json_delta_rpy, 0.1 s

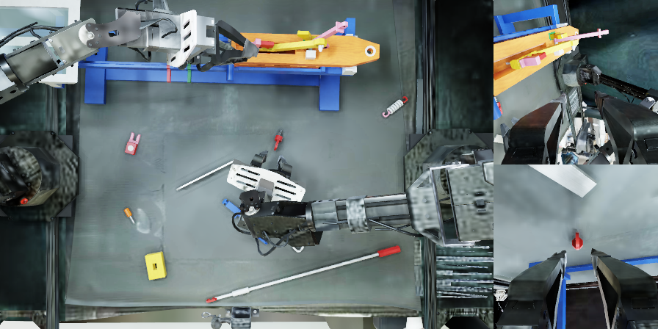R 38 -71 51, 49 -17 -85, 34 94 1, 24. L 188 -14 294, 6 -91 -40, -10 -41 91, 30. Camera 10 -13 839, 2 0 -100, 0 -100 0

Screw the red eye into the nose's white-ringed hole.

{"right": {"position": {"x": 3.8, "y": -1.2, "z": -6.6}}, "left": {"grip": 0.50}}
